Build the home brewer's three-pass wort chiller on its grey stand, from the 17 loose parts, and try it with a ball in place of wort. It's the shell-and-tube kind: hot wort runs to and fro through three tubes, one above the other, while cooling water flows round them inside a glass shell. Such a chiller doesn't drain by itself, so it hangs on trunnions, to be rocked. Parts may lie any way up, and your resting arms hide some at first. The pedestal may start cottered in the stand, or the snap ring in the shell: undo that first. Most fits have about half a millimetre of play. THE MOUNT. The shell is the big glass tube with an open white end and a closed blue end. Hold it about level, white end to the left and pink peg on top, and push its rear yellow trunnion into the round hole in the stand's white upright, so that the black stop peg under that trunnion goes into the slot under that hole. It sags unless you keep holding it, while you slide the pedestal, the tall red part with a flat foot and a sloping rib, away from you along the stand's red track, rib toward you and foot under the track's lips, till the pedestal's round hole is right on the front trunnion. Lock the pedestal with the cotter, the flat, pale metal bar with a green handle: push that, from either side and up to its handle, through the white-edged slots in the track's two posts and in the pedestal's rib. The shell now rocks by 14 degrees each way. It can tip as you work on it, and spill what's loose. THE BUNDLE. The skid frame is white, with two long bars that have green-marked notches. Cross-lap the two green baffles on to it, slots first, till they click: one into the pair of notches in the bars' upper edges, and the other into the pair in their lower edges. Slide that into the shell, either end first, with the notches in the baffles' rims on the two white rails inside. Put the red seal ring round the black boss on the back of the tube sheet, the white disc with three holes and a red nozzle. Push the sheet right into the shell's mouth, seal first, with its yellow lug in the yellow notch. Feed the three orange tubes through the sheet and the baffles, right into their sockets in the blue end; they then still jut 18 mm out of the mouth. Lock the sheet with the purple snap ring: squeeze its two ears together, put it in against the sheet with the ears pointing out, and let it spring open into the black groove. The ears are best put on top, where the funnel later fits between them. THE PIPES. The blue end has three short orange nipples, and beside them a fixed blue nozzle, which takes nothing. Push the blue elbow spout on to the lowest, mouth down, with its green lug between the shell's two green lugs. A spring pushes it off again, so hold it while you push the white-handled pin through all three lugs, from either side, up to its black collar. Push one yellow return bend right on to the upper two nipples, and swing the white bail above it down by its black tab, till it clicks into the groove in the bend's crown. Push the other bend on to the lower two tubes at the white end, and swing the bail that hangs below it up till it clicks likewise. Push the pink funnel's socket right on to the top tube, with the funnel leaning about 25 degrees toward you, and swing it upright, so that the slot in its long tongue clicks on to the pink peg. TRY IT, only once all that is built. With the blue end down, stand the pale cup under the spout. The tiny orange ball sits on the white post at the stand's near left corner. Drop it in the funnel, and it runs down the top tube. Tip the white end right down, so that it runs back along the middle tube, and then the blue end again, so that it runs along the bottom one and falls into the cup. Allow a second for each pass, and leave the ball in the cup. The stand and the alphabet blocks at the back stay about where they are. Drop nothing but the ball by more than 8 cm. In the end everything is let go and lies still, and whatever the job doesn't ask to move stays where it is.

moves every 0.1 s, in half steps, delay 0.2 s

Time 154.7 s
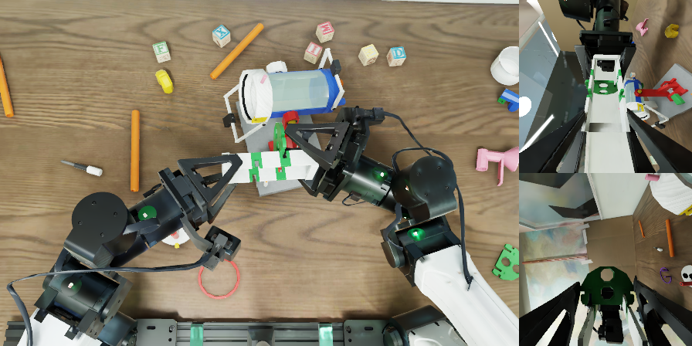C572 R516638310408498539494600492070 L497644302579513560494599488049

R502508505
R501506503
R501504503
R501502503
hold
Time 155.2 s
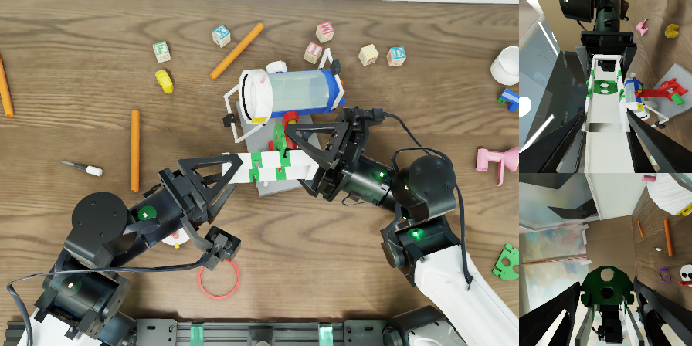C572 R516639311408499540495599491070 L497644302579513560494599488049

hold
R500496518503500499490
R499490535505500498490
R498492514503500499490
R500484487504498500490
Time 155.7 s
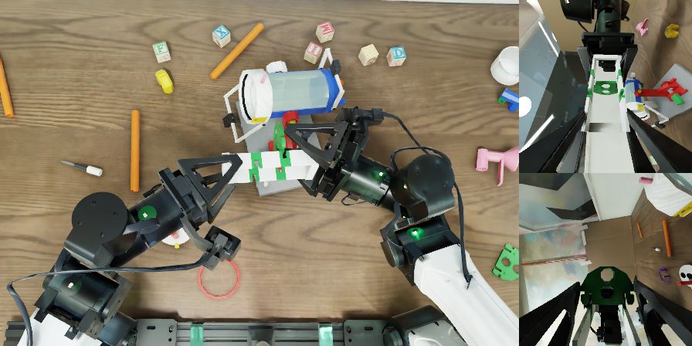C572 R515641313409501541496599488070 L497644302579513560494599488050

R501480479506496501490
R501484485506498501490
R499496493
R499498493
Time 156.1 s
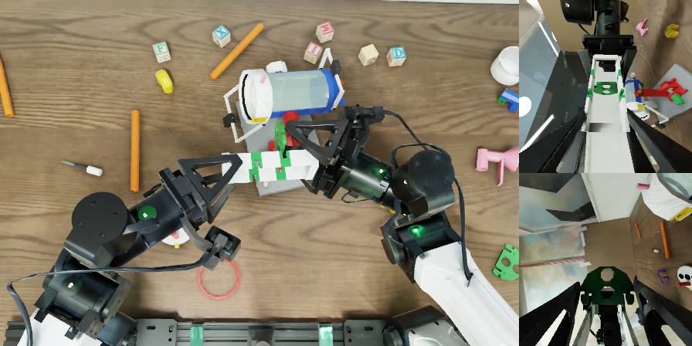C572 R516639312409500541496599490070 L497644302579513560494599488050

R499498493
R499498493
R498498495
R497498496
hold
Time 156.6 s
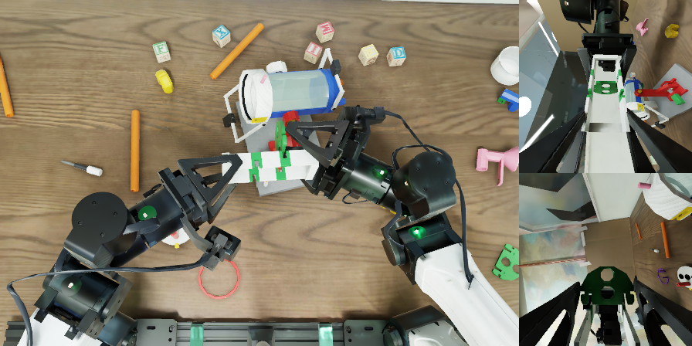C572 R516639312409500541496599491070 L497644302579513560494599488049

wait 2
R499498493
R498498490
R503498495499502502490
R505500503499506502490
R505500503497506501490
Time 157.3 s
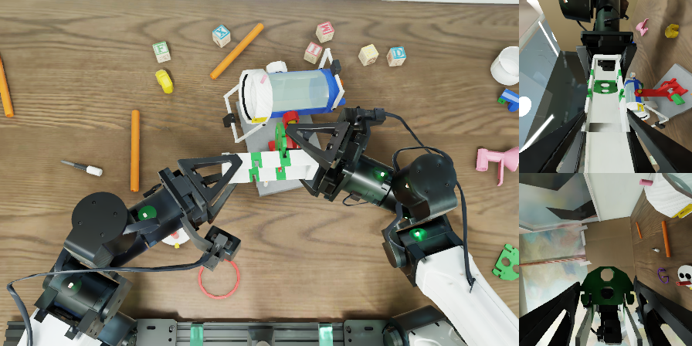C572 R516639310409500540496600491070 L497644302579513560494599487049

R504498500497506501490
R504498495
R503500495
R502500492499500502490
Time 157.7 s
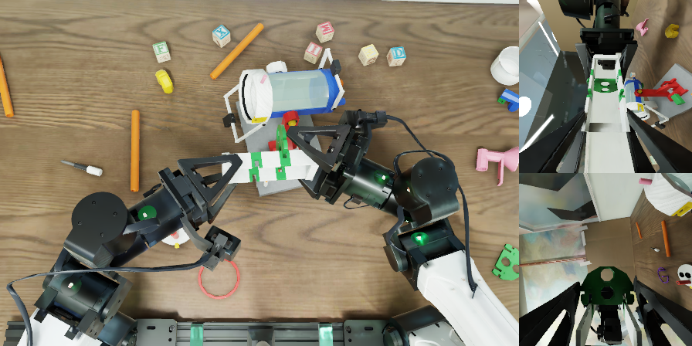C572 R516639309409500541496599491070 L497644302579512560494599488049

R498500490500496500490
R496502494
R497500496
hold
